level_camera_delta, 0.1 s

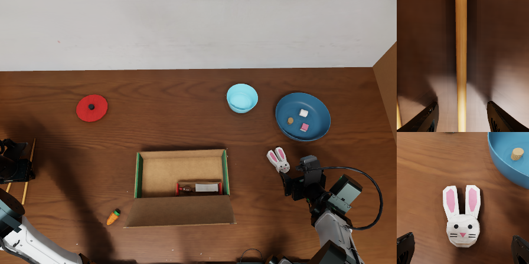R 316 820 229, -24 58 78, 96 0 30, 80. L -580 882 223, 2 100 0, 100 -2 9, 40. Camera 896, 1 91 41, 100 -1 0

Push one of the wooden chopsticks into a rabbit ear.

R500500500500500500501 L500500500500500500495
